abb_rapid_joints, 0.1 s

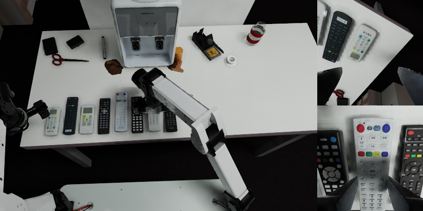R joints 37 140 122 -74 0 37, 364 -16 30, -2 -2 -100, 2 -100 2, 48. L joints 23 80 67 -59 0 -9, 282 414 152, 27 10 -96, -49 87 -5, 87. Camera -3 -4 893, 41 -4 -91, -3 -100 3
T_ROB_R: MoveAbsJ [37.0,140.0,122.1,-74.2,-0.2,36.8], vmax, fine, tool0;
T_ROB_R: g_MoveTo 48.2;
T_ROB_L: MoveAbsJ [23.4,79.5,66.9,-58.6,-0.4,-8.8], vmax, fine, tool0;
T_ROB_L: g_MoveTo 87.4;

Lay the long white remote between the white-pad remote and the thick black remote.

T_ROB_R: MoveAbsJ [36.9,140.6,121.0,-72.9,-0.6,36.7], vmax, fine, tool0;
T_ROB_R: g_MoveTo 4.8;
